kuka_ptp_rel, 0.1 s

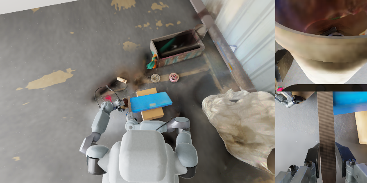R joints -23 78 -63 97 105 -8 79, 336 93 161, 37 6 -93, 18 -98 1, 24. L joints 51 -65 -9 -68 24 18 47, 500 191 53, 35 -36 -87, -88 -45 -16, 94. Camera 21 14 1561, 39 2 -92, 3 -100 -1

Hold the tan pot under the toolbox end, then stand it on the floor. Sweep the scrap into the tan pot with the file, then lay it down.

R: PTP_REL {A1 0.11, A2 0.00, A3 -0.08, A4 0.00, A5 0.10, A6 0.07, A7 0.00}
R: GRIP(0.0)
L: GRIP(52.9)
